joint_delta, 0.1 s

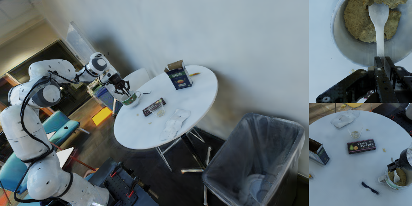R joints -5 26 35 -94 -27 103 142, 586 202 104, -7 -25 -97, 96 -28 1, 10. Camera 226 -758 515, 40 77 -50, 60 -63 -50

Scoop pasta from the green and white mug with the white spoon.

R454449518427552571460490
